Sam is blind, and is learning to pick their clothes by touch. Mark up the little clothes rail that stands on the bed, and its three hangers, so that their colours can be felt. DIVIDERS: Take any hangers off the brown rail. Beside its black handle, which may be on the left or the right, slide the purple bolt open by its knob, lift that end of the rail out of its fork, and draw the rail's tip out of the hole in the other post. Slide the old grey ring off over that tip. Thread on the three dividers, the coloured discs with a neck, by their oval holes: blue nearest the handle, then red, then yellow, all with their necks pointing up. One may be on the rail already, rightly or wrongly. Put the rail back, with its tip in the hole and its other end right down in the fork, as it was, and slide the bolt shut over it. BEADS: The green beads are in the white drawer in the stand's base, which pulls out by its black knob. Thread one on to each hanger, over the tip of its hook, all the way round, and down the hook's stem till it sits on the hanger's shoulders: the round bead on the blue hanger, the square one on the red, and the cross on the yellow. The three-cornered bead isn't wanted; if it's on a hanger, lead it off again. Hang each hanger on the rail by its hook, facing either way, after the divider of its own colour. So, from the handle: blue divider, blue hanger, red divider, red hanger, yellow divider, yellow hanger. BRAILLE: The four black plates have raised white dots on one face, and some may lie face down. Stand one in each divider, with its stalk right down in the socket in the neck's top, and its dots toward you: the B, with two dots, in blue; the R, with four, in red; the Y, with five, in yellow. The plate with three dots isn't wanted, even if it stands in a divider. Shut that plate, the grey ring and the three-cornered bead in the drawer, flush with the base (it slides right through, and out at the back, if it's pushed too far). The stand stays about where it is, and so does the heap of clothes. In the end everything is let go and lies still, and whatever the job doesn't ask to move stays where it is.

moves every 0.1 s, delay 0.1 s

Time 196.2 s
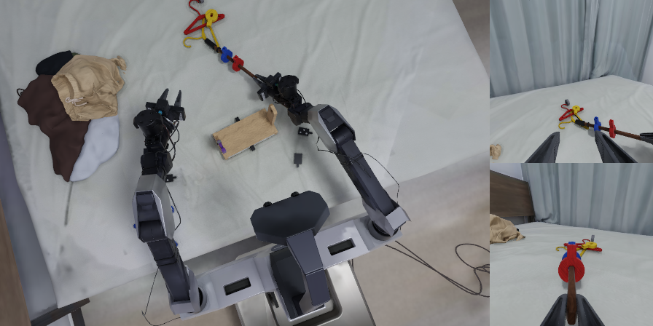C581 R505802380432534565569500572009 L441748345515533593599500484035

R501505500
R501504500
R501504500
R501505500
R501504499
R501504499
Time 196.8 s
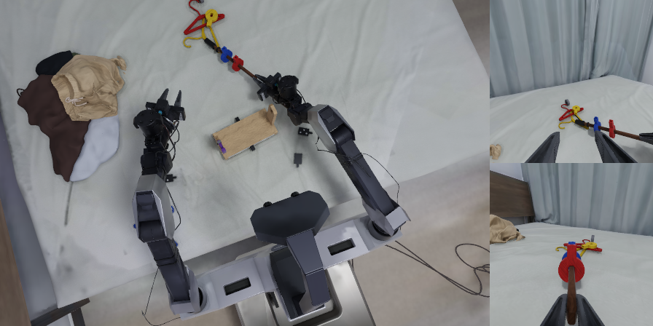C581 R505803380432534565569500572009 L441748345515533593599500484035

R501502500
hold
R501502500
R501502500
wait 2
R500498499
R500494499
R500489500
R500485500
R499482500
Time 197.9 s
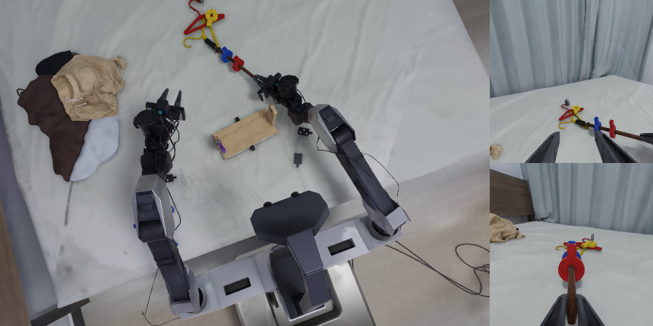C581 R505802379432535565569500572009 L441748345515533593599500484035

R499480500501499500491
R506483500502496501491
R512486499503493502491
R517489500504493502491
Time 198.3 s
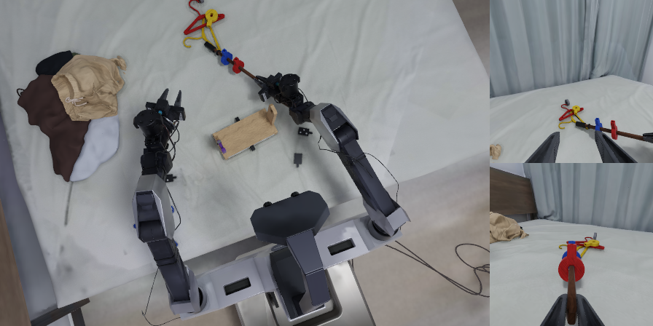C581 R506801377430538561566502575009 L441748345515533593599500484035

R520487502504495502491
R511485503504497502491
R505488503504499501491
R503493502504499501491
